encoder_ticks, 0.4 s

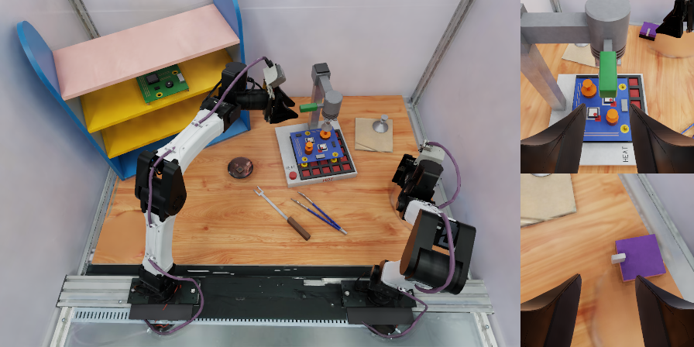R joints -22 79 28 28 0 1, 352 -446 97, 85 -34 -41, -37 -93 -1, 54. L joints -27 119 111 -7 52 13, 455 -67 286, 18 -97 -18, -98 -18 1, 42. Camera -180 -12 966, 52 4 -85, 2 -100 -4
1793,2945,2363,2362,2044,2056,54,1742,3407,3306,1970,2639,2193,42

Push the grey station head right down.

1789,2950,2359,2336,2040,2055,54,1742,3407,3307,1970,2639,2193,42
